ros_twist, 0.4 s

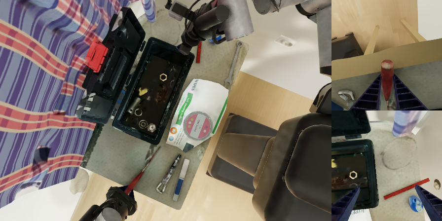R 462 -300 193, 43 -4 -90, -8 -100 0, 102. L 443 307 18, -4 -17 -99, 97 -25 0, 22. Camera 398 19 984, 3 -6 -100, -93 -38 0

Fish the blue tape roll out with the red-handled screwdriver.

right_twist: {linear: {x: 0.000, y: 0.000, z: 0.000}, angular: {x: 0.00, y: 0.00, z: 0.00}}
right_gripper: {position: 0.103}
left_twist: {linear: {x: 0.050, y: 0.036, z: 0.150}, angular: {x: 0.14, y: -0.25, z: 0.07}}
left_gripper: {position: 0.000}
